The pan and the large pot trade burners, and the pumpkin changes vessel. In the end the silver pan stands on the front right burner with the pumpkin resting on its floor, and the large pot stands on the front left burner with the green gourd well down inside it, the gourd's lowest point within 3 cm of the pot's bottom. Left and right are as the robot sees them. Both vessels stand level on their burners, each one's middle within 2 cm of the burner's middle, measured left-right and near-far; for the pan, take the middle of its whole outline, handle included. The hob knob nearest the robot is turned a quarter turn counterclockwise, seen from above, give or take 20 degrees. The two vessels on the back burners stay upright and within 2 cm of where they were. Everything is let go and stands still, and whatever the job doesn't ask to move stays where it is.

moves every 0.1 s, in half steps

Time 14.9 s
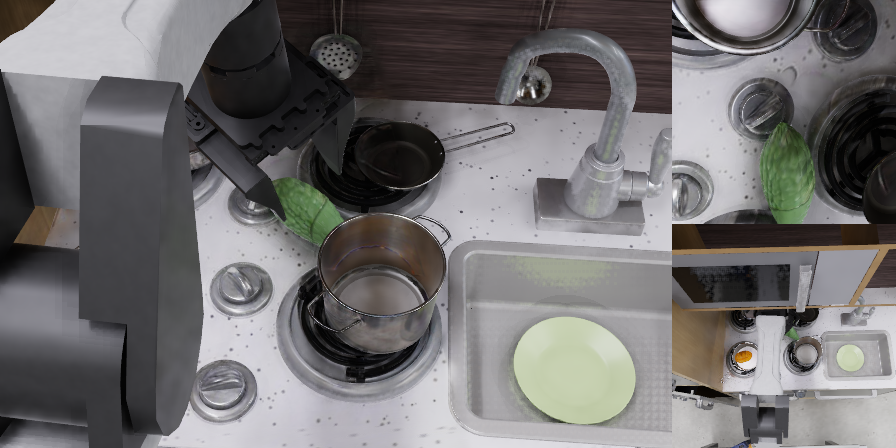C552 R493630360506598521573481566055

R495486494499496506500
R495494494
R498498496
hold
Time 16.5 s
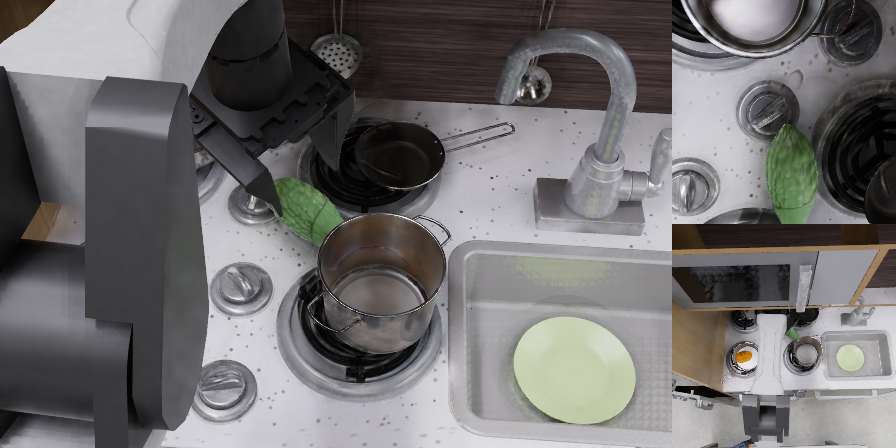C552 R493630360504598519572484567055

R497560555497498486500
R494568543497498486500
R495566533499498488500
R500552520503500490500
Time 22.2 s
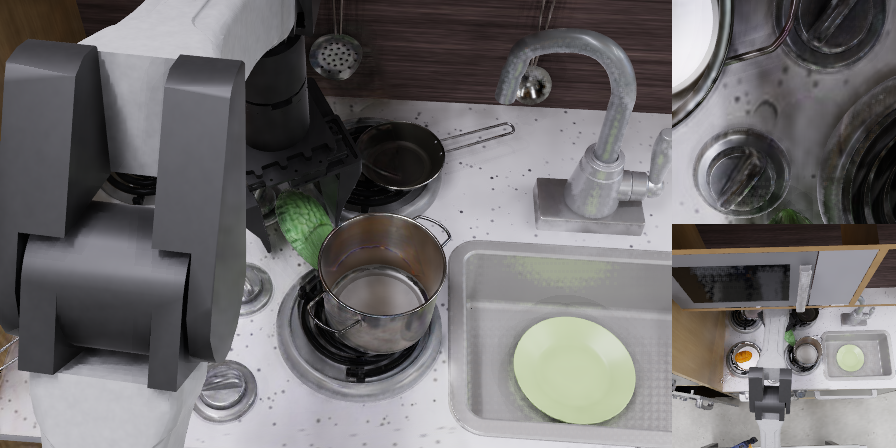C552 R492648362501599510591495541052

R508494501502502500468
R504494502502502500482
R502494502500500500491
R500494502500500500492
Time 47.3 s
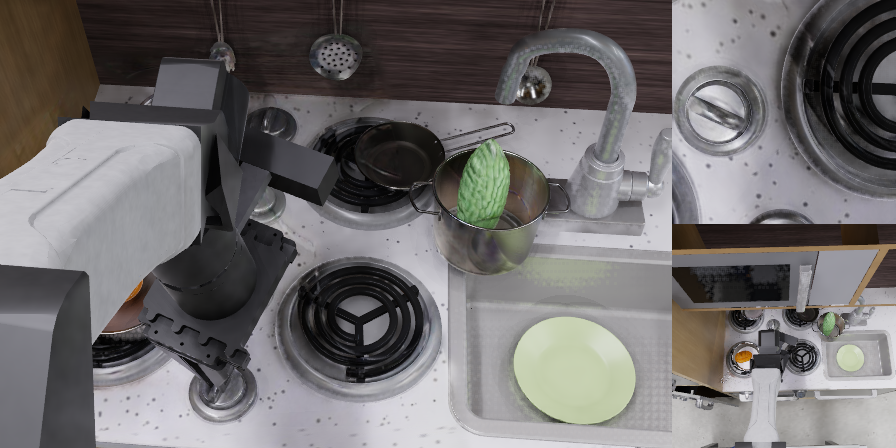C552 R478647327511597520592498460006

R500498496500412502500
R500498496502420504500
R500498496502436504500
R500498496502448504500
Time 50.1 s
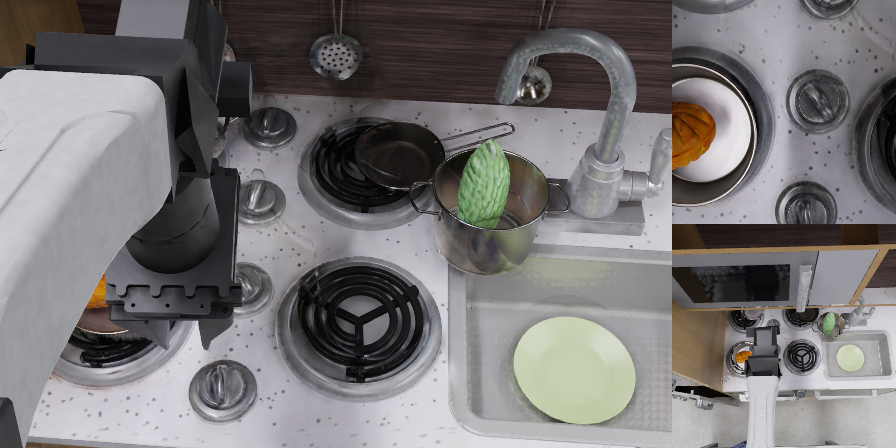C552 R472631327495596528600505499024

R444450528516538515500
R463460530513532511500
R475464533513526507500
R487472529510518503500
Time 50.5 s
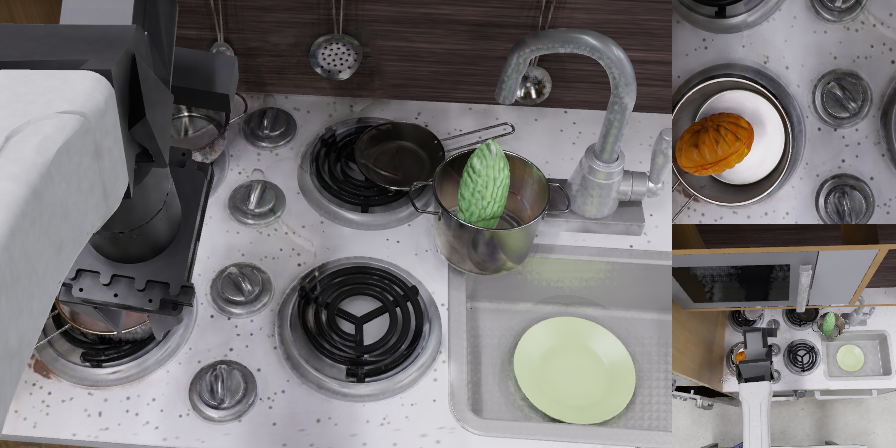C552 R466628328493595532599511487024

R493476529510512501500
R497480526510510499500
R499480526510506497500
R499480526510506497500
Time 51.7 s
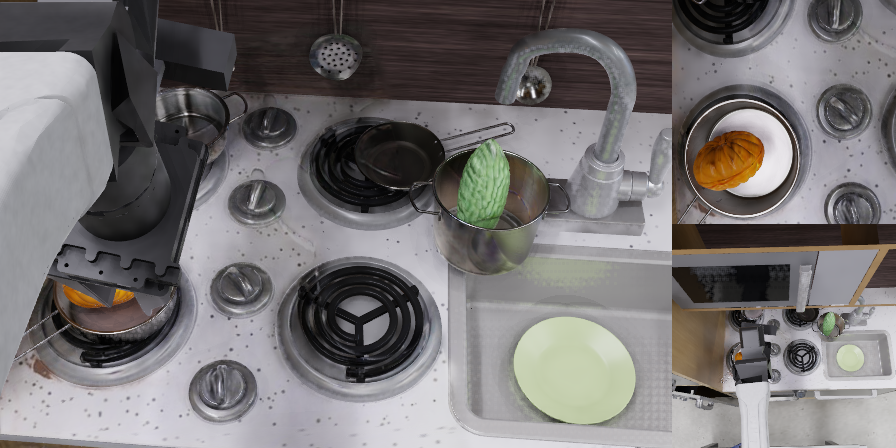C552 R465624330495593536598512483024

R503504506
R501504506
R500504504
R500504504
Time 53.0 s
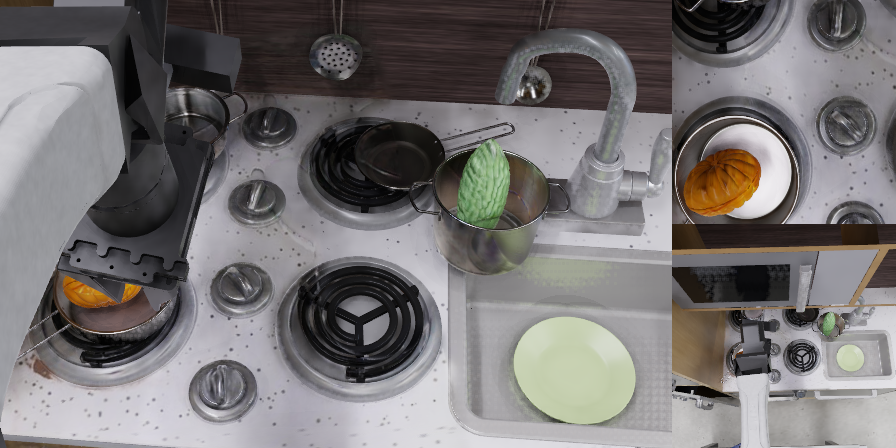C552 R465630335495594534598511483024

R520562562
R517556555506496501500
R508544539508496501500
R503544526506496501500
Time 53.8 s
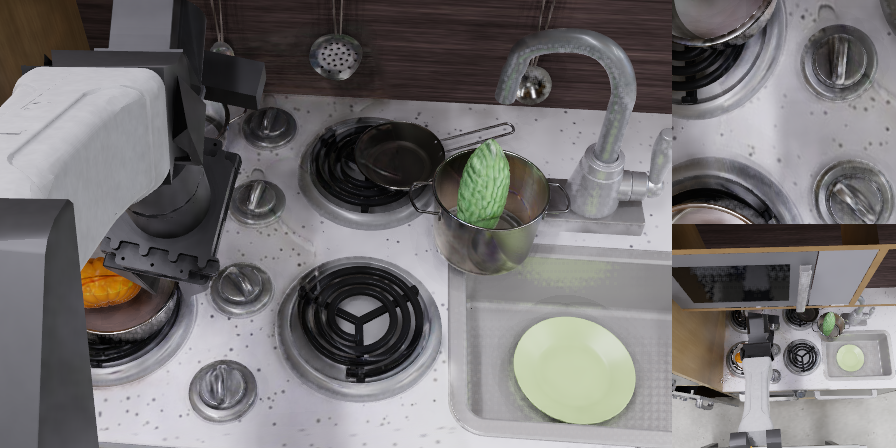C552 R468643345496593537598511482024

R501518488
R501516486
R500518482496496502500
R500518482494496503500
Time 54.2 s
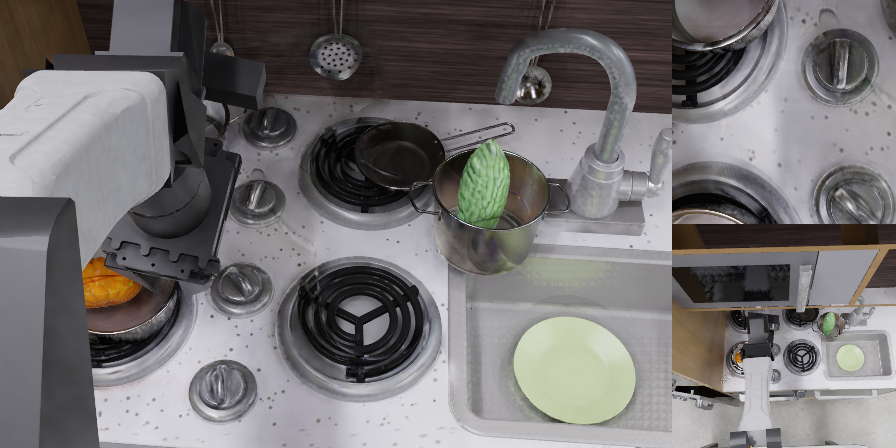C552 R468644345496593537598511483024

R500514484494496503476
R499504492498498502476
R499502494498498502489
R497502494498500502495
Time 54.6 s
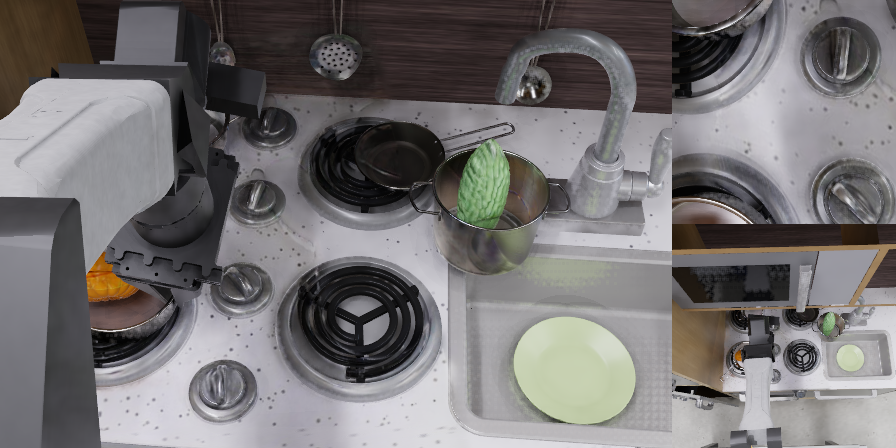C552 R468644344496593537598511484006

R497502494498500502495
R497502494498500502495
R497486494
R497468494
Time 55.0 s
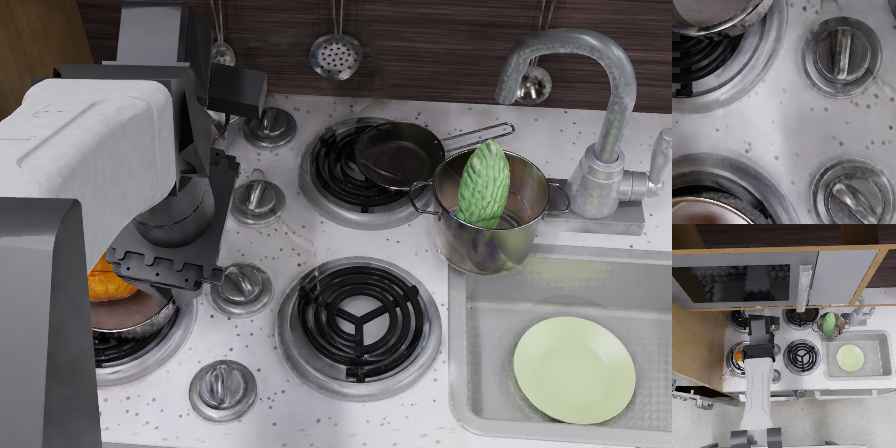C552 R468644344495593537598511484006

R497458494
R497446494
R496448498
R494452505
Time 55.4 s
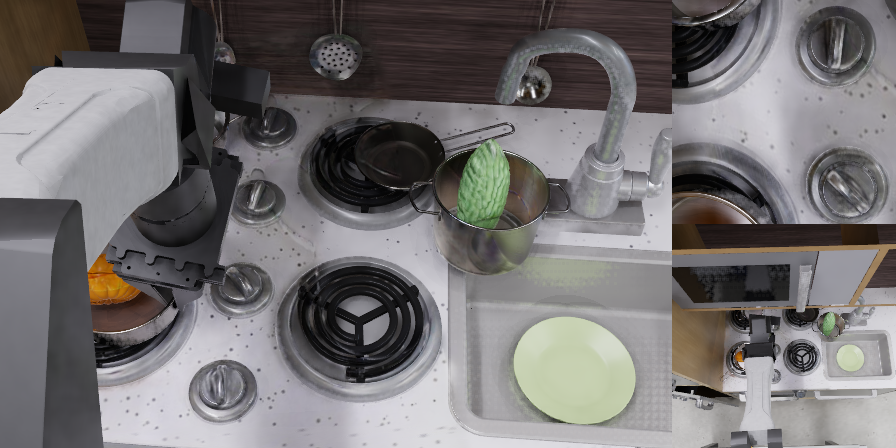C552 R468643342495594533598511484005

R495456507
R495458509506500501496
R495458513508500501496
R495462513508500499496
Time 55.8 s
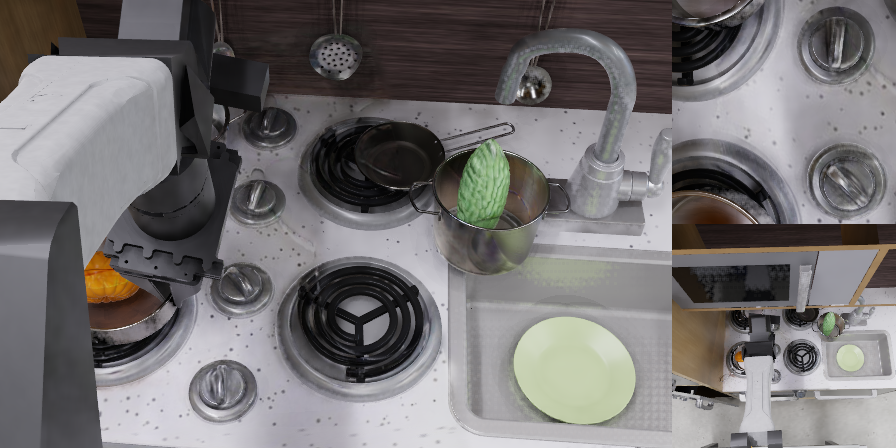C552 R468641342495594533598511484005

R497470510508502499496
R498484504
hold
R498504498
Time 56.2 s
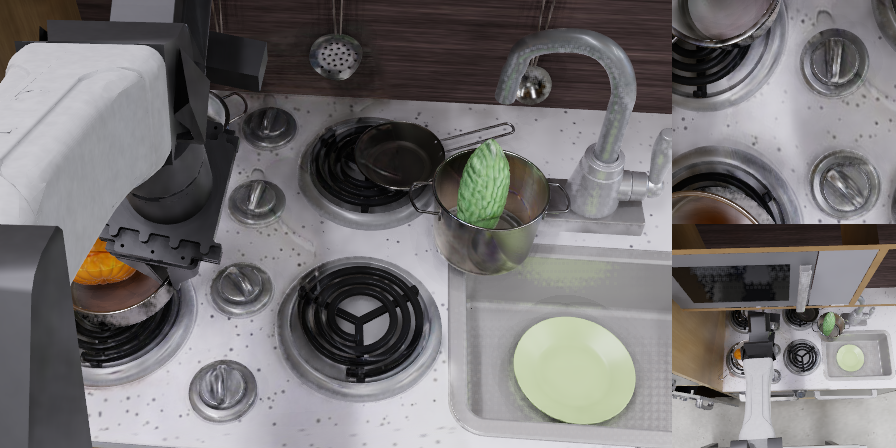C552 R468637343495593536598512484005

R498504500
R498504500
R498504500
R498504500
R498504500
R498504500
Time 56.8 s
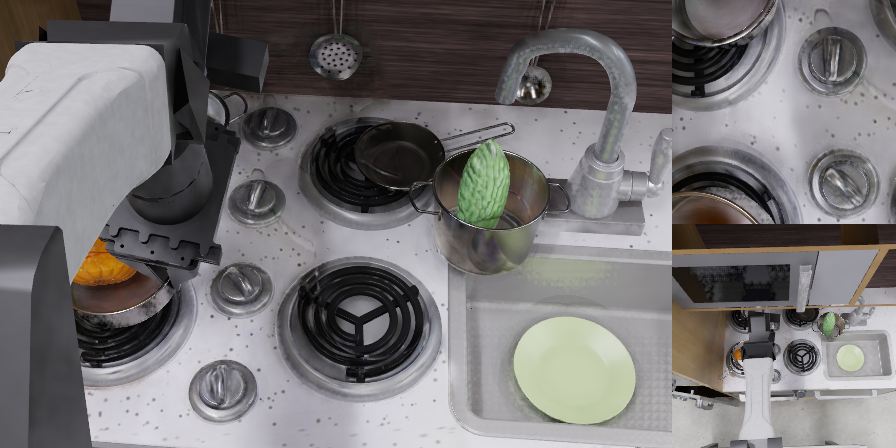C552 R468637343495593536598511483005

R498504500
R498504500
R514504501
R530504501
R564504500500502500496
R594504499
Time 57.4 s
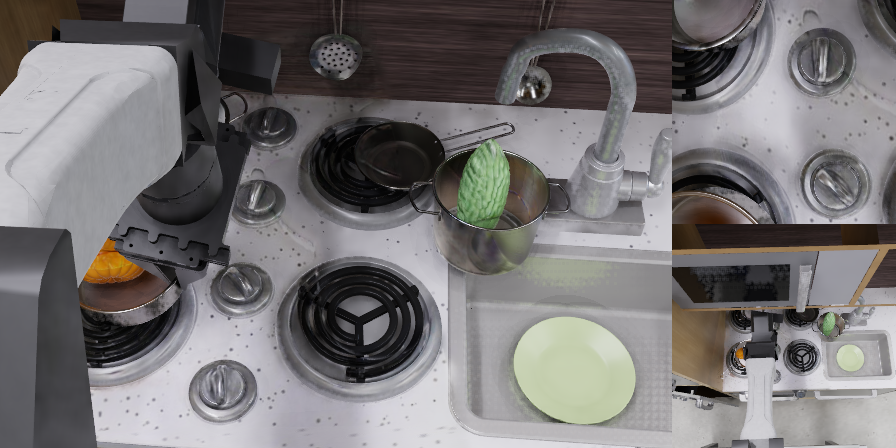C552 R472637343496593536597512480005

R622504498500502500496
R631504499
R627506502498492498496
R622512498496490498496
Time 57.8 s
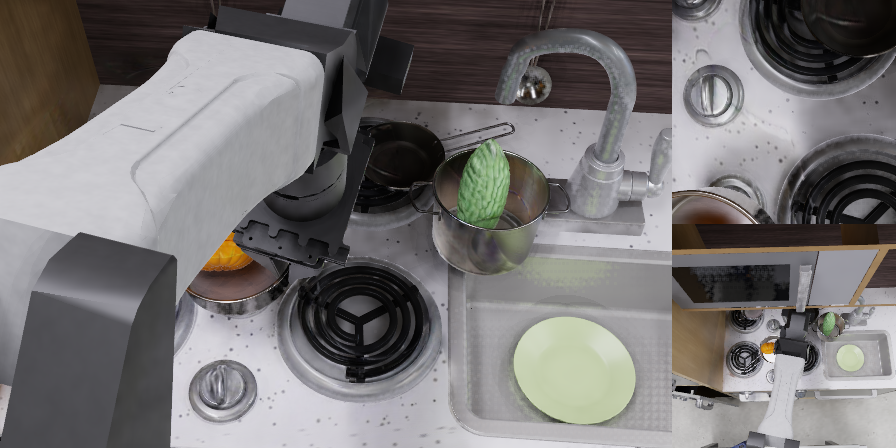C552 R492636344499592539596512473005

R620516494494490501496
R622516490494490501496
R615518489496490500496
R603522488496490500496
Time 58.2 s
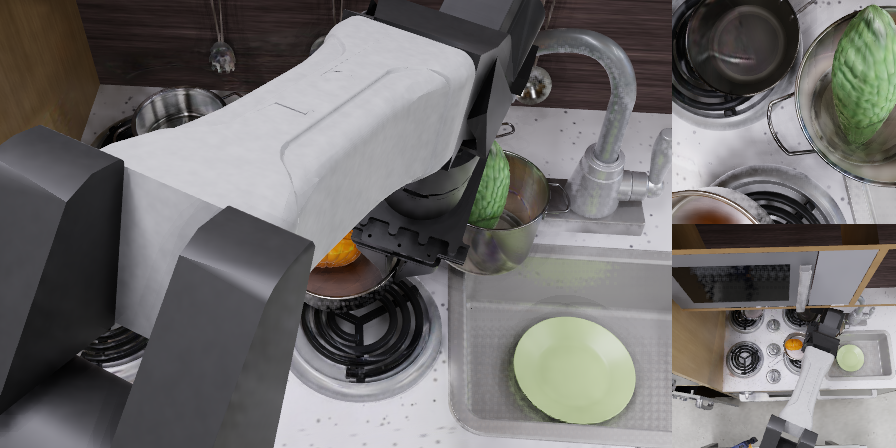C552 R511636344500592539595512470005

R575534487494488503496
R551546491494486503496
R527550489494486503496
R517548492496488502496
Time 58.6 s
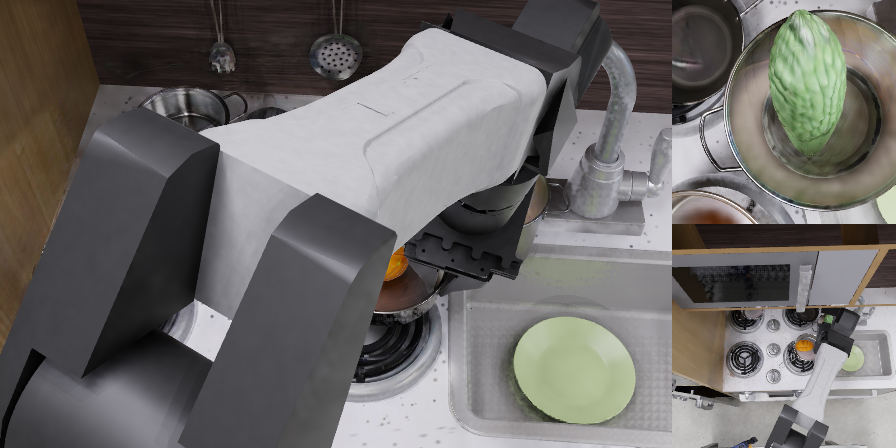C552 R518640343499593537595513471005

R516536494498490500496
R516534494500492500496
R516532494500492500496
R516534494498492500496
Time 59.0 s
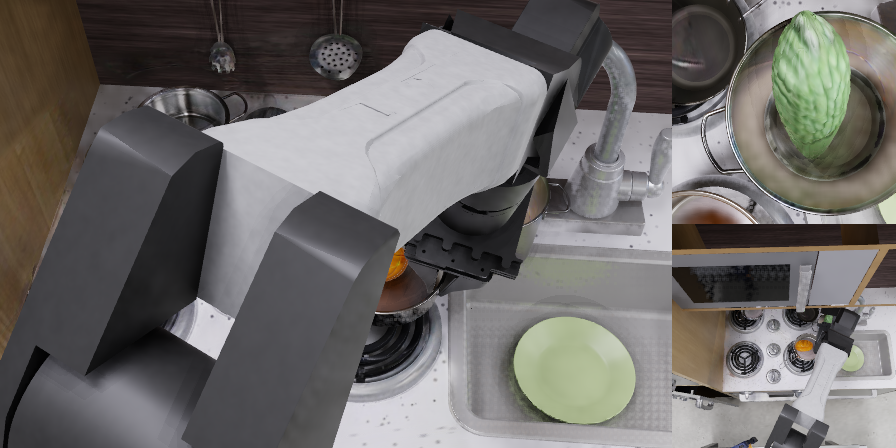C552 R518640344498593537595513472005

R515534492498492500496
R515534492498494500496
R513528491
R507518493
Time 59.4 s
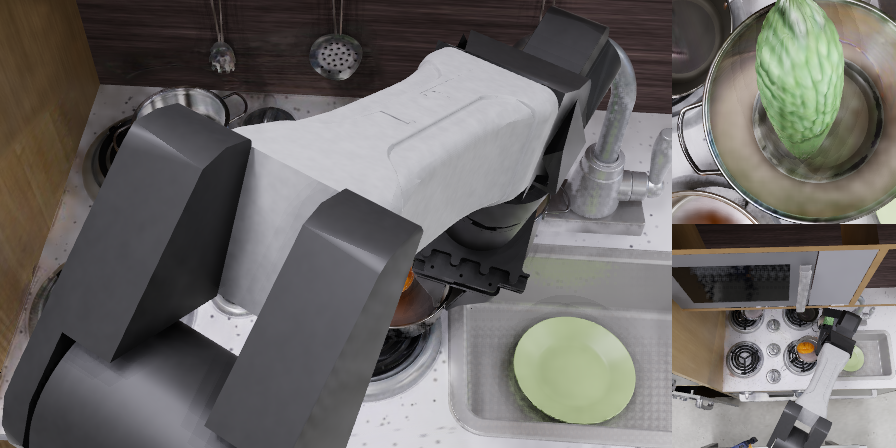C552 R519643343497593536596513474005

R504506500
R502504500
R502504498
R502504498
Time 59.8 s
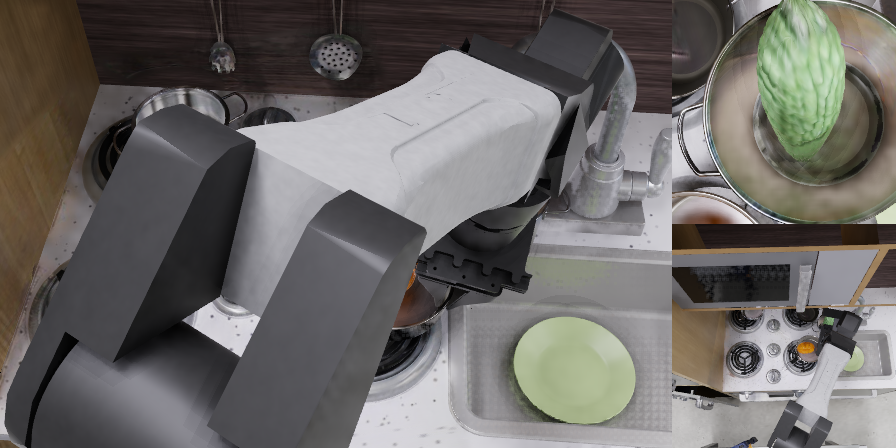C552 R520644343497593537596513476005

R500504498
R500504498
hold
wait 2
R500500498498500500516
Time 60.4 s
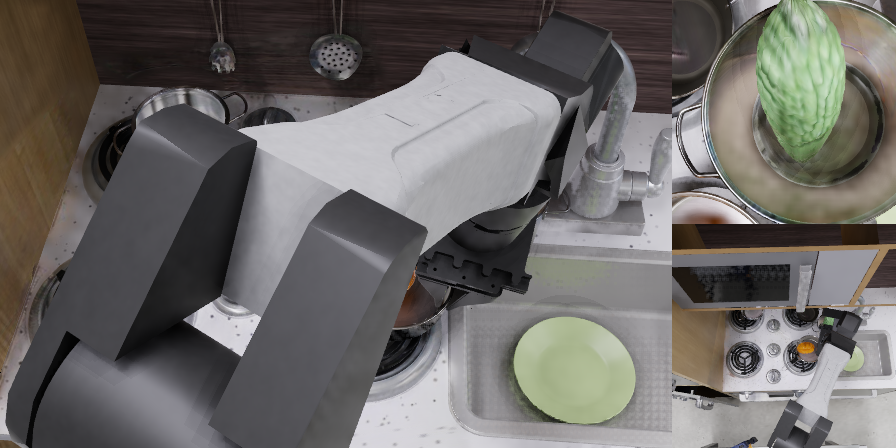C552 R520644343497593537596513476005

R500500498498500500516
R502478496498500500514
R502454496
R505406493500502498500
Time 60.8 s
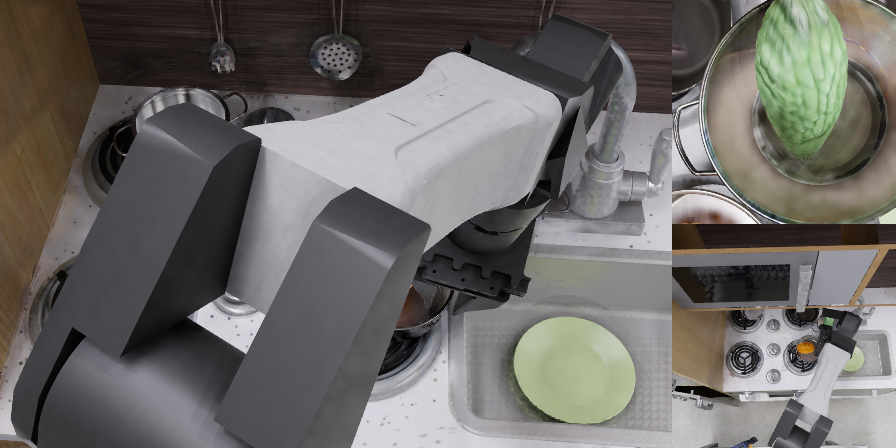C552 R519644343496593536596514475019

R510362495502504498500
R522366502511524489500
R526392499514544483500
R524428496516560480500
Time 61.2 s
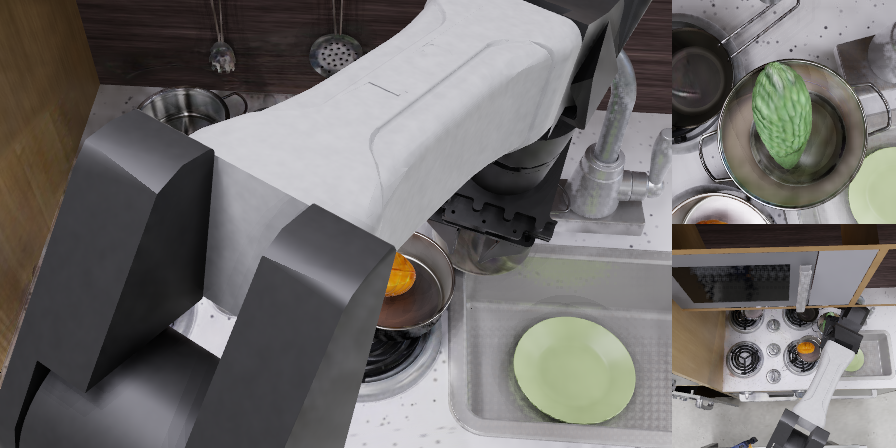C552 R523630345505592540594510467019

R531444505522570476500
R534452517526568473500
R537450527527564471500
R529446531528550475500
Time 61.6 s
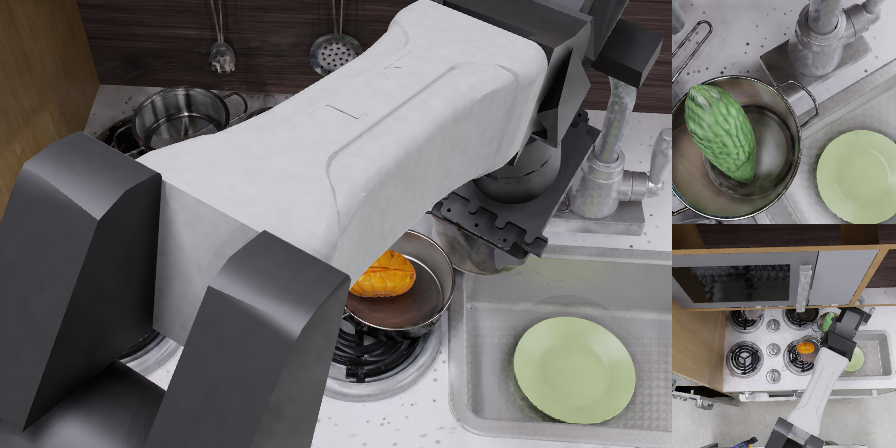C552 R527630345525589538581502441019

R525444526526540477500
R518444518523526484500
R509446511517516488500
R503448510515510490500
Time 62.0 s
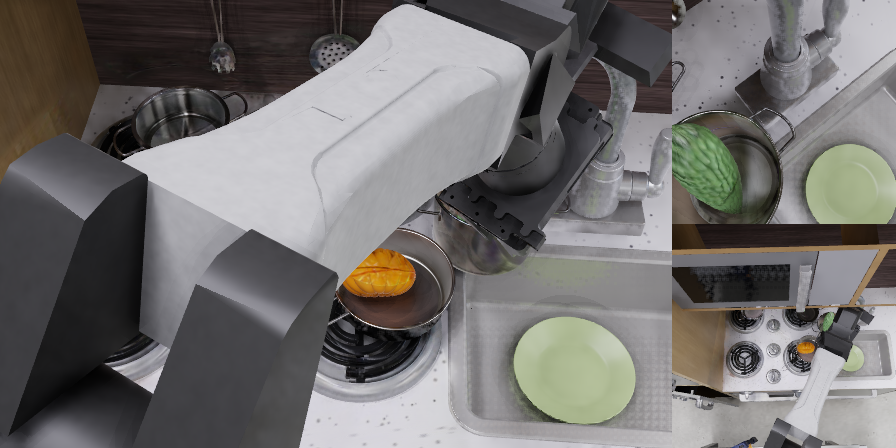C552 R530629346535586538573501432019

R501450508513506493500
R499450508513504493500
R499456508514504495500
R499468506510502495500
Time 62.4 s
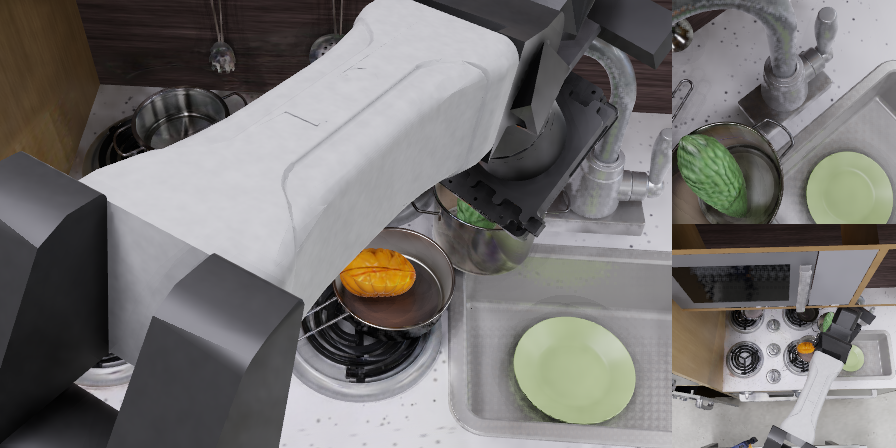C552 R530624347538582542572502430019

R498488504
hold
R500508500
R500508498
R500506498
R500506498
R500506498
R500506498
R500506498
R500506498
R500506498
R511514509494500505500
R522522520490500505500
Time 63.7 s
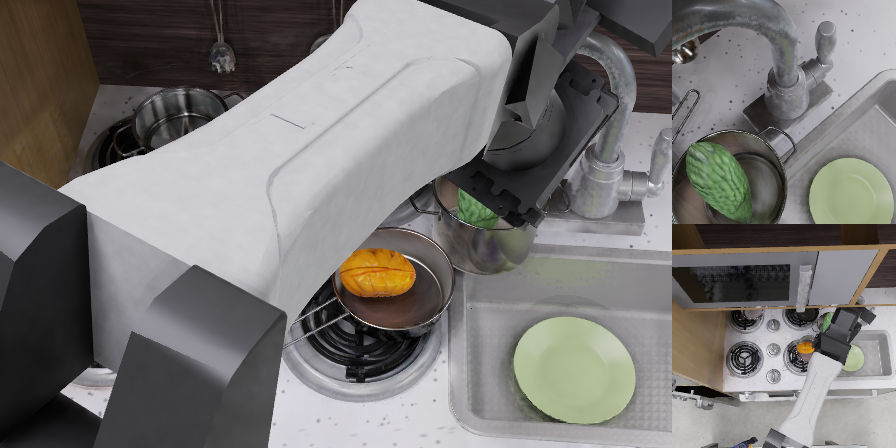C552 R530622348539581543571503430019

R542538538487500509500
R553550547481498512500
R543562532483498512500
R529568511485498512500
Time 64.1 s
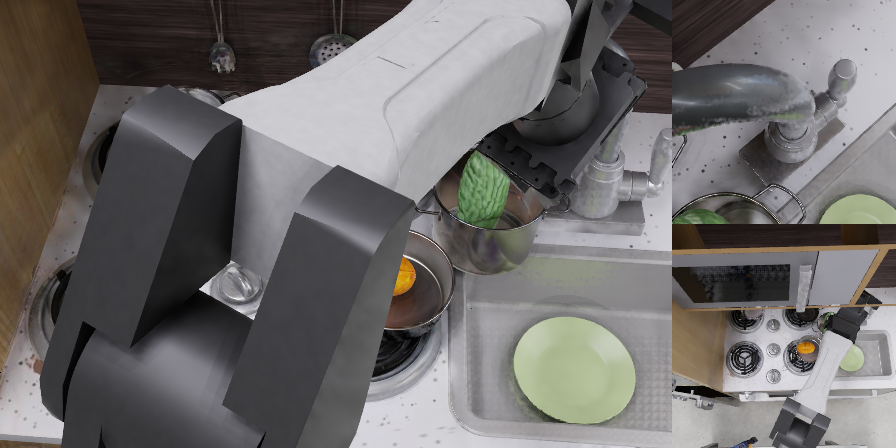C552 R538629358538584539571501429019

R509568493487496509500
R504562496493496507500
R502554498494496505500
R502554498496496504500
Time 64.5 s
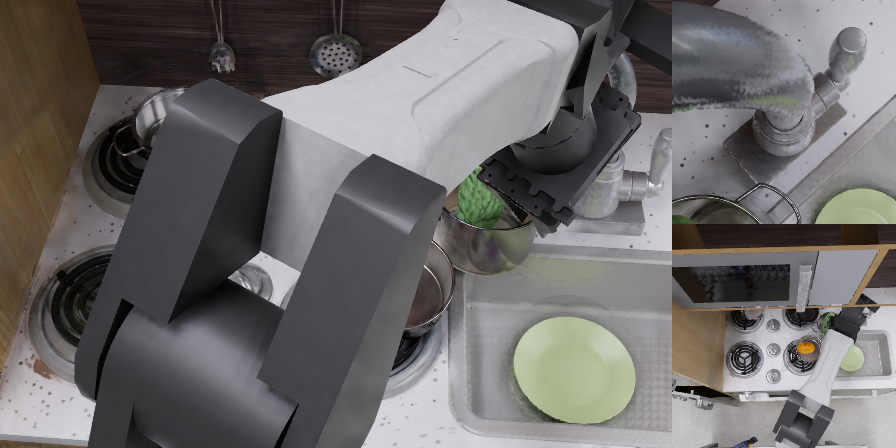C552 R538638356535587535570500429019

R502542500
R504532502
R504522502
R504520502
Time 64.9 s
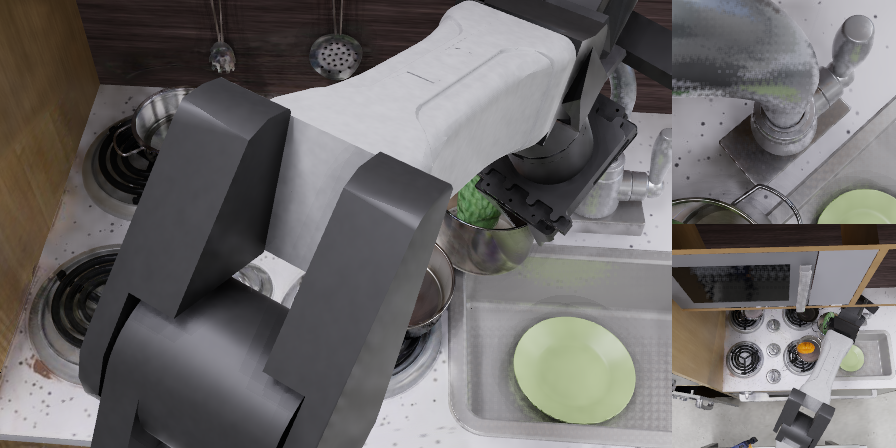C552 R538640356535587535570500429019

R502522500
R502522500
R502520498498496502481
R502516496498498502481
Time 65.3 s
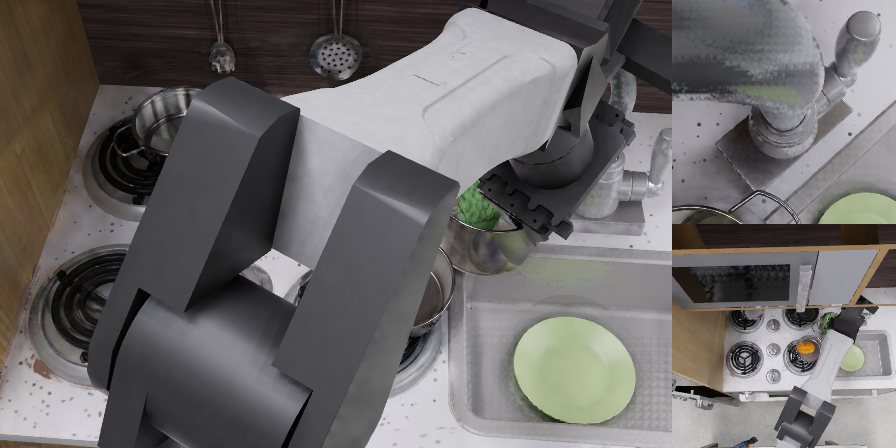C552 R539641357535587534571499430006

R500508498500498502494
R498506496498498502495
R498506496498498502495
R496506496498500502495
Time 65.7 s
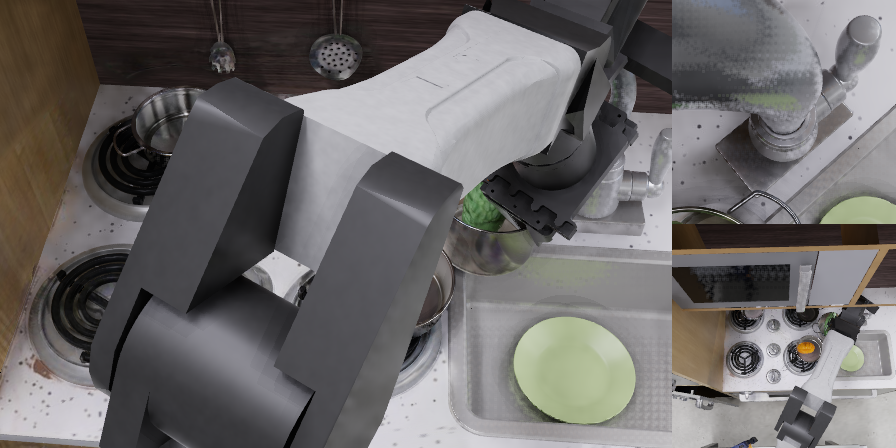C552 R539641357535587535572500430006

R499490494
R501474492500500502495
R505448487
R508422483504500502495
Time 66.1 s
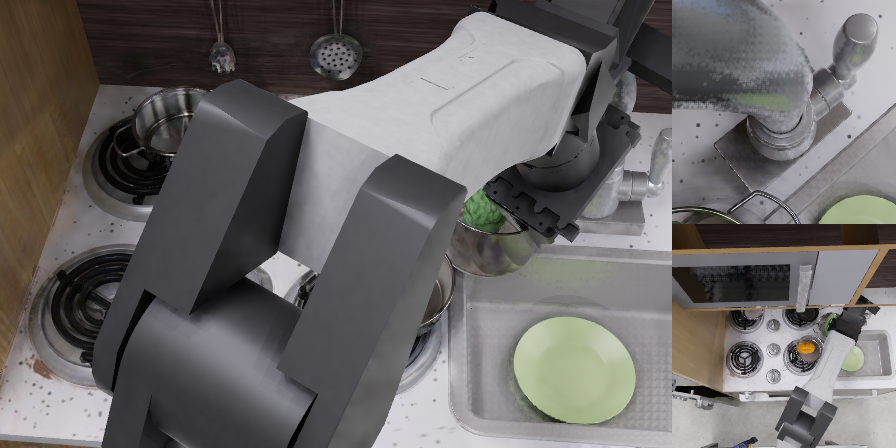C552 R539641356533588535572500430006

R511400469
R513380465510500497495
R509368445514500495495
R503352427519498492495
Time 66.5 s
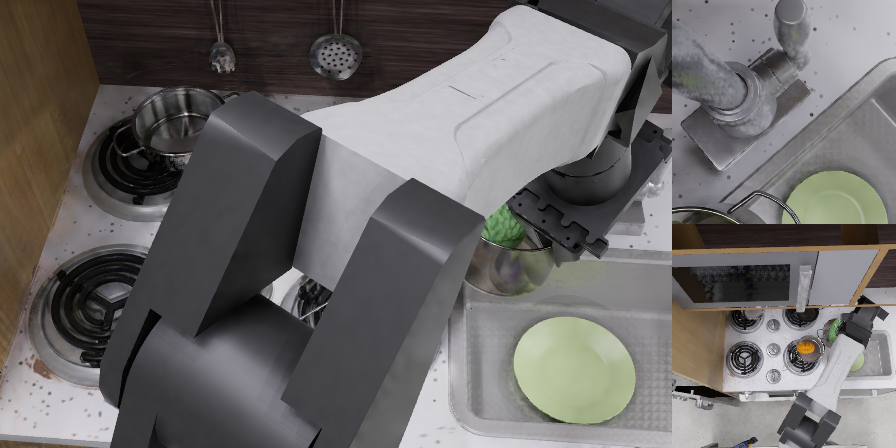C552 R542636348531590532571501429006

R500352420521498490495
R496370414517498490495
R492404435511496493495
R485432453508494497495
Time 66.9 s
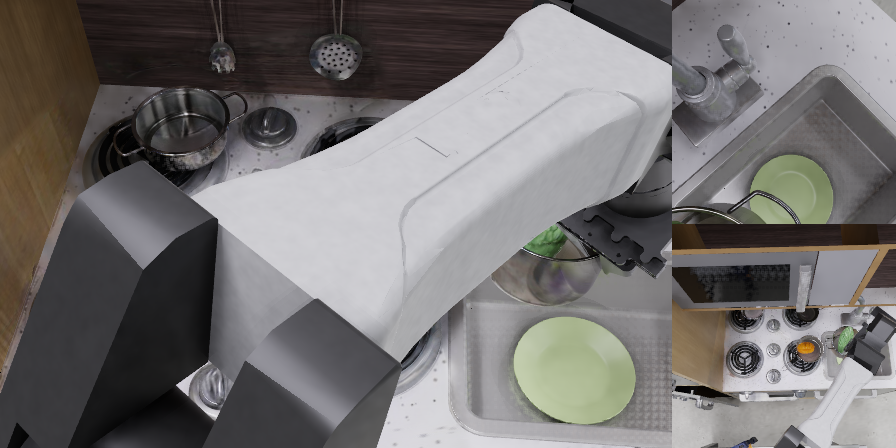C552 R544622337535586538570503428006

R482450476506494499495
R481454488506496497495
R483450494506496495495
R485448495508498495495
